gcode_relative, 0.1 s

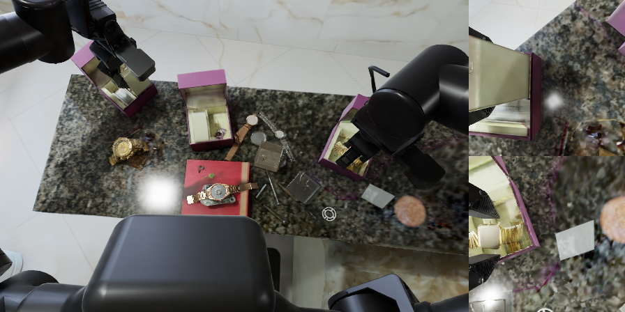R 354 -309 61, 7 -7 -99, -71 69 -10, 48. L 523 272 52, 5 7 -100, -80 60 0, 36. Camera 113 -52 761, 29 4 -96, 9 -100 -1

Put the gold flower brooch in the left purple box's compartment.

T1 G91 G1 X0.0 Y0.0 Z0.0 A0.0 B0.0 C0.0 S35.5
T2 G91 G1 X0.0 Y0.0 Z0.0 A-0.1 B-0.4 C0.0 S49.4
